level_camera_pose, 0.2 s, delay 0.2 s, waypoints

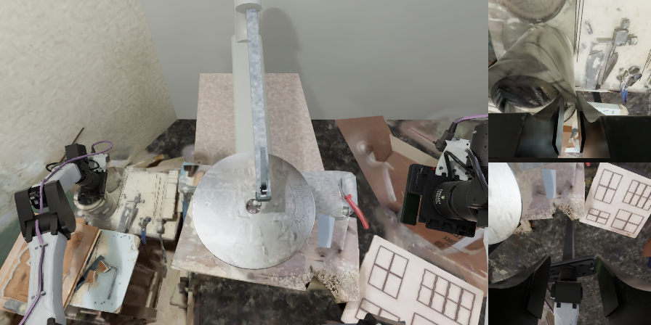R 325 569 172, 8 93 36, 98 0 -22, 58. L -511 1106 416, 1 98 19, 100 0 -4, 15. Camera 1184, 1 89 45, 100 -1 0
R581642293508593536598500478058 L372777354501598519600500496015

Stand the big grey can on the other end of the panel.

R581642293507593535598500478058 L369748359500597523600501496001
